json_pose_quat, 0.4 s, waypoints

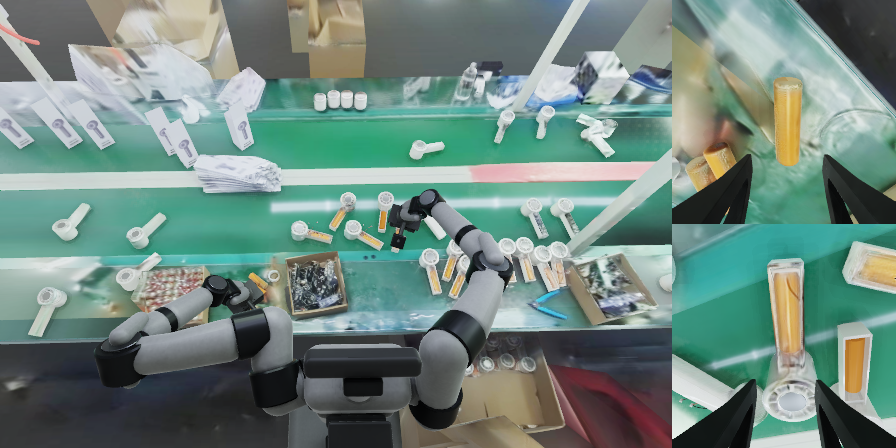R 534 -194 96, 17 -6 -98, 33 94 0, 38. L 263 311 62, 0 1 -100, -68 73 1, 47. Camera -100 47 1196, 51 -1 -86, -1 -100 1
{"right": {"position": [0.534, -0.194, 0.096], "rotation": [0.092, 0.169, 0.981, -0.015], "gripper": 0.038}, "left": {"position": [0.263, 0.311, 0.062], "rotation": [0.001, 0.368, -0.930, -0.004], "gripper": 0.047}}

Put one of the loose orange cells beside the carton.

{"right": {"position": [0.523, -0.211, 0.127], "rotation": [0.104, 0.209, 0.972, -0.025], "gripper": 0.040}, "left": {"position": [0.261, 0.311, 0.038], "rotation": [0.001, 0.370, -0.929, -0.001]}}
